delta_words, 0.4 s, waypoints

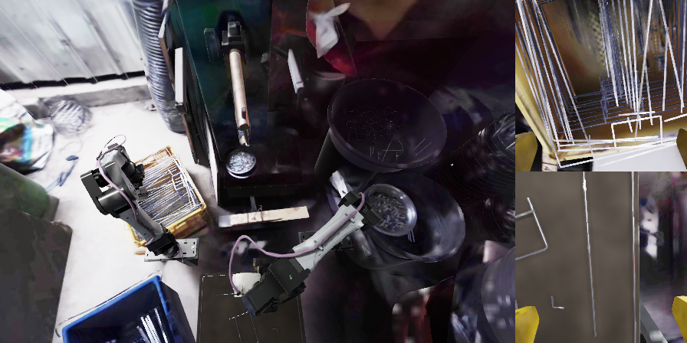R -2 825 40, -30 95 -2, -7 -1 100, 93. L -515 958 444, 2 100 -1, -34 2 94, 94. Camera 1355, -1 88 48, 100 1 0

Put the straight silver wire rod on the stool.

R right 9 up 14 away 8 cw 1 open 2 L right 0 open 1
